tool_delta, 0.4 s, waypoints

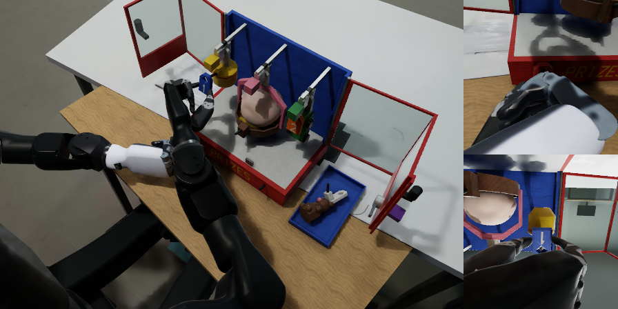R -60 631 572, 61 19 77, -79 3 62, 28, tips -22 105 164, -24 153 181, -27 98 112, -47 103 114, -63 103 107. L -114 775 514, 63 49 60, 71 -6 -70, 42, tips 48 105 159, 50 169 163, 42 111 102, 62 113 95, 78 117 89. Camera 821, 0 84 54, 100 0 0

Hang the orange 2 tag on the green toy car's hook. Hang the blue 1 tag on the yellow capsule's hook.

R500499514500500501472t500500500i500500500l500500500 L500500500500500500507t500500500i500500500
